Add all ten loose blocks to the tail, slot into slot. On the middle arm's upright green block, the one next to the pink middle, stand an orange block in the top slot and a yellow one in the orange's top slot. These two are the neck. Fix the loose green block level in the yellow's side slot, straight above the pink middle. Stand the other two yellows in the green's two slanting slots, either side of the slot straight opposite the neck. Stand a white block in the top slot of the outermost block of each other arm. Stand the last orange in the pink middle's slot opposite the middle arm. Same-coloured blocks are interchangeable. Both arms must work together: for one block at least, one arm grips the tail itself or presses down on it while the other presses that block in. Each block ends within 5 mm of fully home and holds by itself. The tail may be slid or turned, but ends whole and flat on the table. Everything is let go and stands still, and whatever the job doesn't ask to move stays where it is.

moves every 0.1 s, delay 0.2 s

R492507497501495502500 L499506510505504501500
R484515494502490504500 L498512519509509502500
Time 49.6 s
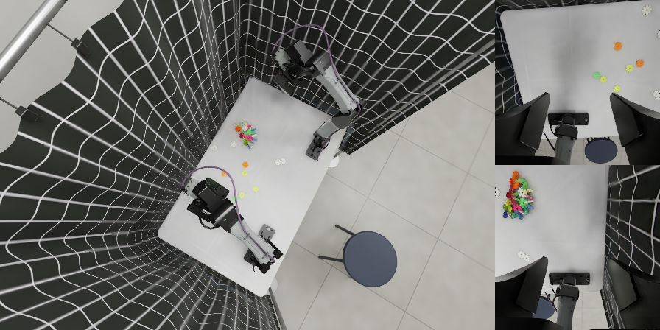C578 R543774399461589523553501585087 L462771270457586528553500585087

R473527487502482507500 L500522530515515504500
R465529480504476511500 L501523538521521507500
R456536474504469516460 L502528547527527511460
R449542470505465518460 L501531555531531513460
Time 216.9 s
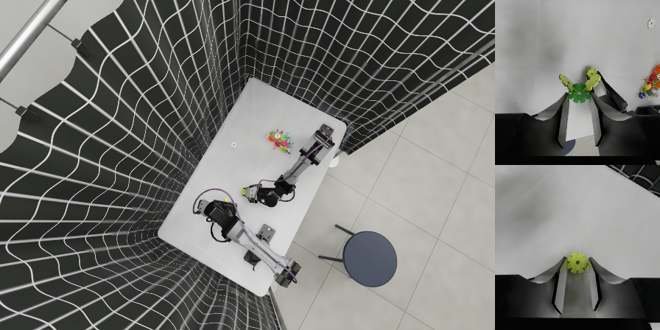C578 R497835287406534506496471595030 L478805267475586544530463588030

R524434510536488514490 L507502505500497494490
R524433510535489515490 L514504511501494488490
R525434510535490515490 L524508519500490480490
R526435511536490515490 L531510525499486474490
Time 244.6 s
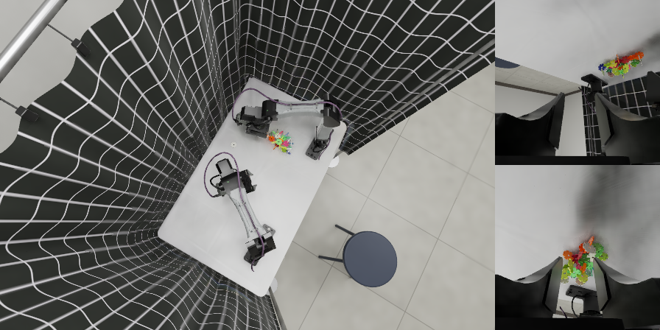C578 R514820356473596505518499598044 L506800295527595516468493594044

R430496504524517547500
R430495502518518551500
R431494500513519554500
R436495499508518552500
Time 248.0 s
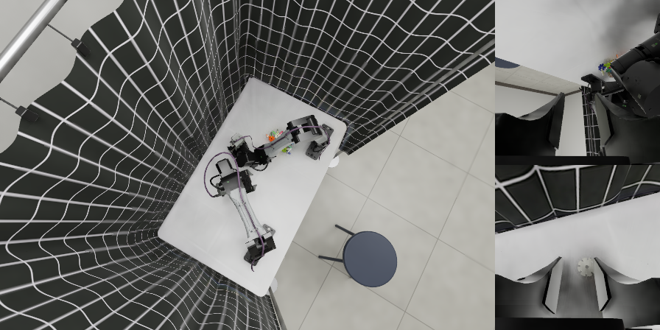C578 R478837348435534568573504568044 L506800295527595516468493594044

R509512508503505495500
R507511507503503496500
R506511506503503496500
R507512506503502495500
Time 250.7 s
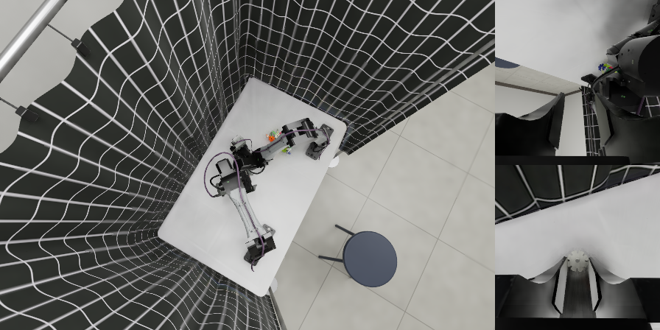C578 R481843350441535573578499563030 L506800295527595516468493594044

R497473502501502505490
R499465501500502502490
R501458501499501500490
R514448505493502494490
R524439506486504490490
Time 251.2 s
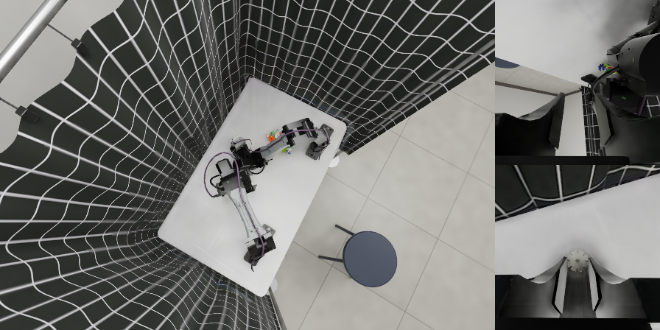C578 R483843351444537574577492563030 L506800295527595516468493594044

R536430510477507487490
R548431515471510484490
R557447516468513481490
R559462513465514480490
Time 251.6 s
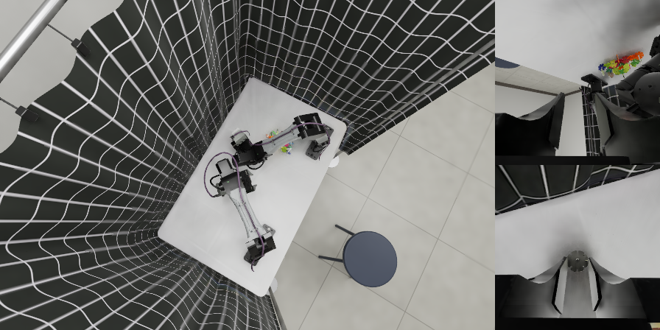C578 R491828353455557569578488561030 L506800295527595516468493594044

R557475508463515482490
R554480505462516485490
R549478503462517489490
R542474501462518494490
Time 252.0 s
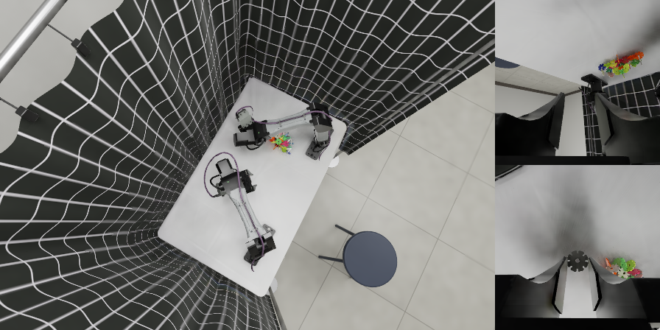C578 R509823361485585550585485551030 L506800295527595516468493594044

R537476500462520498490
R533479500462520500490
R532488500463521502490
R533498500464521503490
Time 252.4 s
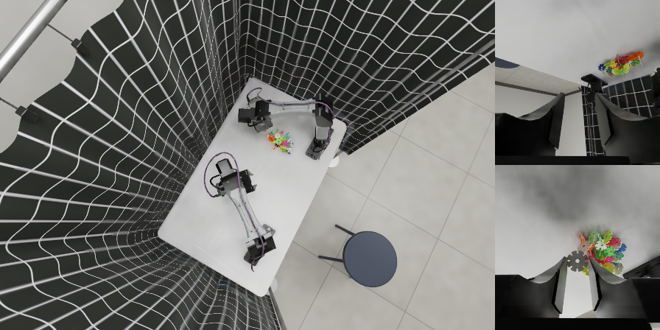C578 R523822365506598517594488533030 L506800295527595516468493594044

R532505499468519504490
R525507499472517506490
R516506499478514508490
R510508500483512510490
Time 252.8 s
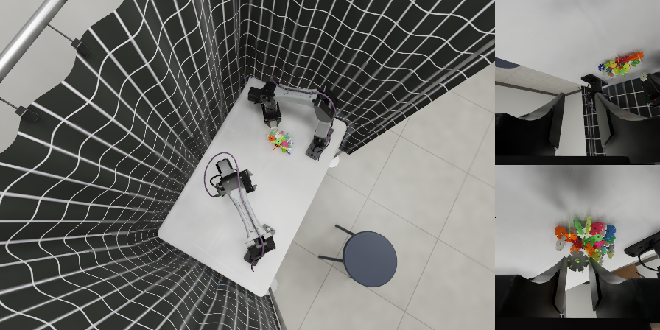C578 R536827369514597481599488511030 L506800295527595516468493594044

R503509501490508510490
R498510502495505510490
R491506503499502510490
R489502504501501510490
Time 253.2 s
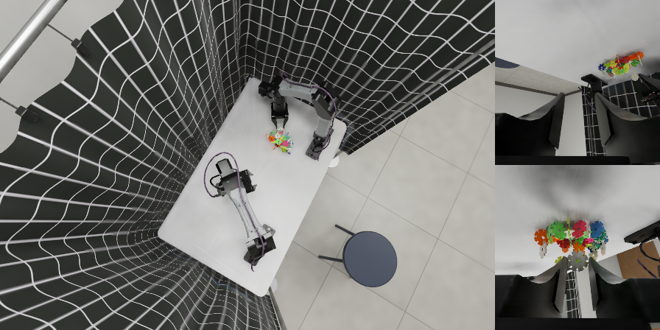C578 R543831368512592463599487500030 L506800295527595516468493594044

R489500504502501509490
R490500504502501509490
R491500504502500508490
R491500504502500508490
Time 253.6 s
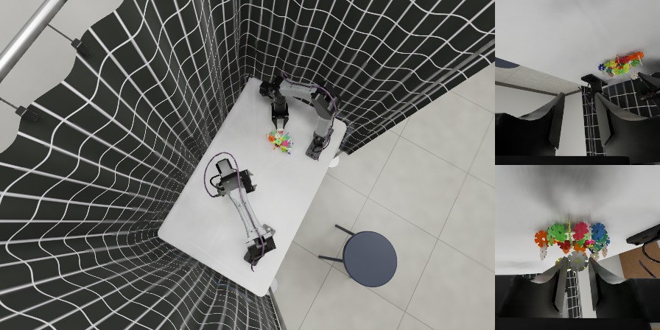C578 R542831368510592462599489500030 L506800295527595516468493594044

R492498504502500507490
R494498502502500506490
R496497502502500504490
R498496501501500503490
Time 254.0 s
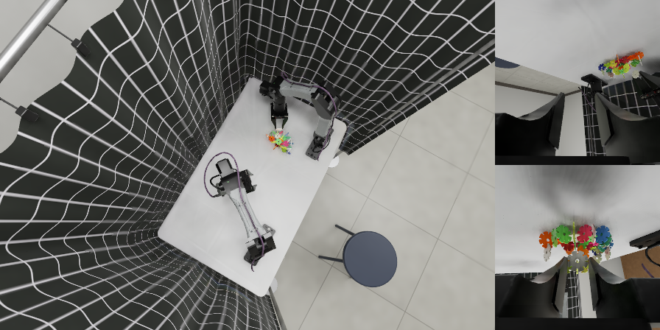C578 R540832369506593463600493499030 L506800295527595516468493594044

R499496501
R500498500
hold
hold
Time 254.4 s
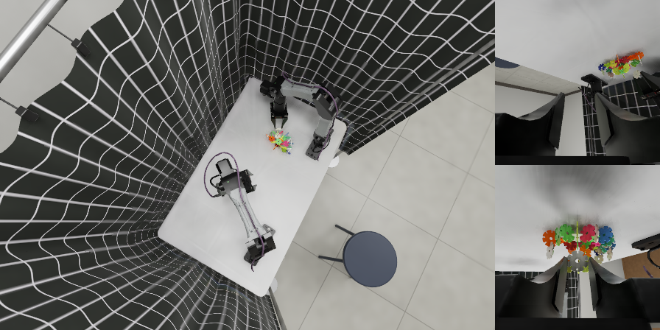C578 R540832369504593463600496499030 L506800295527595516468493594044

hold
R500502500501500500490
R500505501501501501490
R500508501502501502490
R500508501
R499508501
R498508502
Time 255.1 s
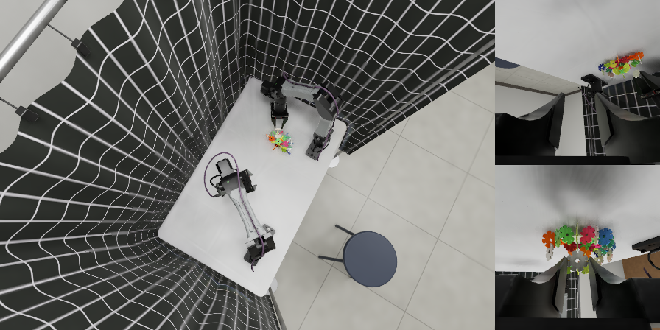C578 R540833369503593464600497499030 L506800295527595516468493594044

R499506501
R499504501
R499503501
R500503501
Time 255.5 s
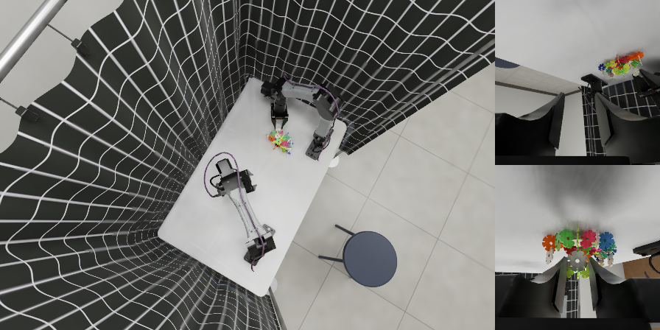C578 R540834369501594465600498499030 L506800295527595516468493594044

R500502501
R500502500
R500502500
R501502500
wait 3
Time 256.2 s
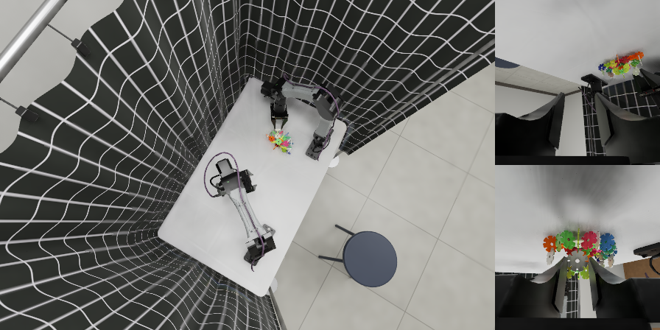C578 R540834369501594465600498499030 L506800295527595516468493594044

hold
R500501501
hold
R500503501
R500505501
R500506501
R500507500
R500506500
R501505500
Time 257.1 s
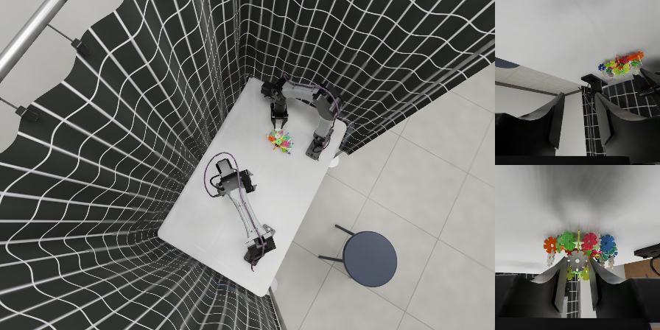C578 R540835370500594466600499499030 L506800295527595516468493594044

R501504500
R501504500
R501504500
R501504500
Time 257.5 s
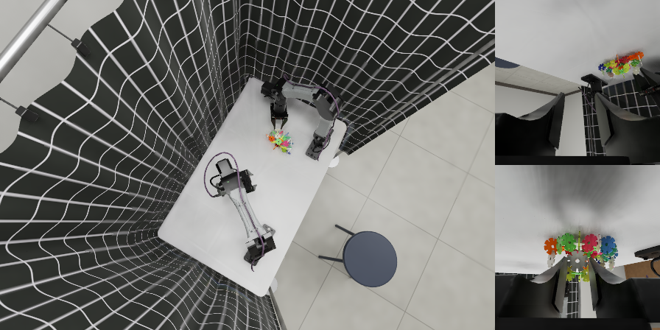C578 R540835370500594466600499499030 L506800295527595516468493594044

R501503500
hold
hold
hold
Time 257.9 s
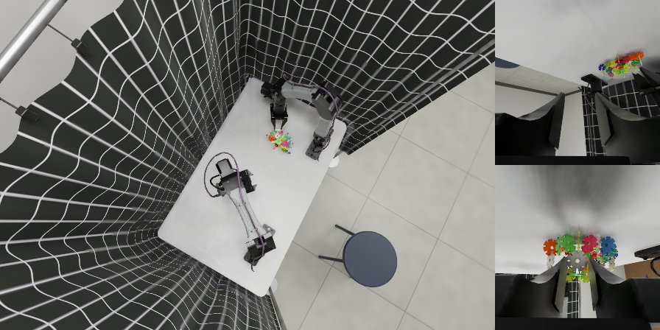C578 R540836370501594465600498498030 L506800295527595516468493594044

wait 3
R501500500
R501502500
R501503500
R501503500
R501502501
hold
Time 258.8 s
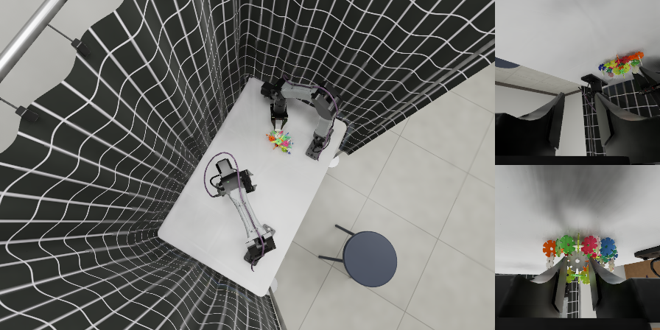C578 R540837370501594465600498498030 L506800295527595516468493594044

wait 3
R500502500
R500503500
R500503500
R500504500
R501507503502499499490
R501510505503499498490
R502517509506498497490
R504522514509497497490
R504524517512497496490
R506526520513496495490
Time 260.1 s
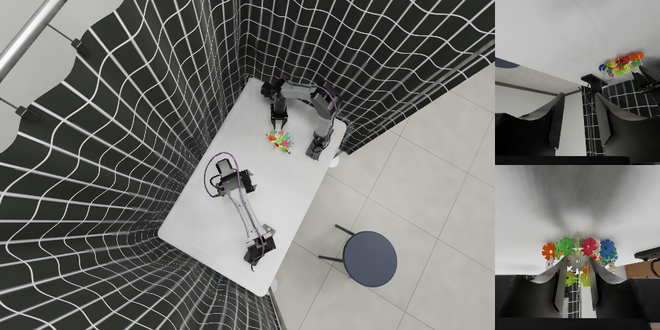C578 R540838370502593464600497498030 L506800295527595516468493594044

R506526519513496495490
R506525519513496495490
R504517513509497497490
R502509506505498498490
R501503502502499499490
R500496498500500500490
R499497499
R499497499
R499497499
R499497499
R499497499
R499497499
R499497499
R499497499
R499496500
R499494500
R499494500500499501515
R499494500500499501515
R499494500501499501514
R499494500
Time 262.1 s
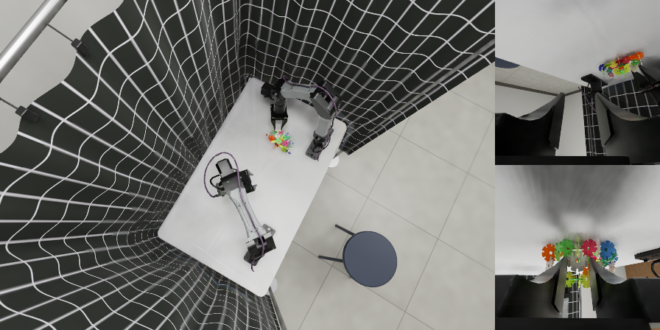C578 R540838370502593464600497498043 L506800295527595516468493594044

R499494500
R499494500
R499494500
R500490501500499500500
R501486502
R502479504
